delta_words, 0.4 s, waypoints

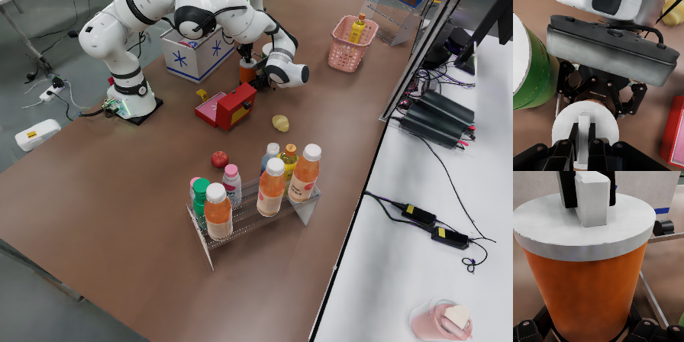R 3 861 1163, -66 55 52, 63 2 78, 78. L 3 736 1168, 23 97 -10, -35 -1 -94, 13. Camera 877, 4 81 59, 100 -5 0

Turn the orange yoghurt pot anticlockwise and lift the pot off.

R right 1 down 4 near 4 tipaway 1 close 40 L down 1 near 7 tipaway 1 ccw 22 tipleft 1 close 13
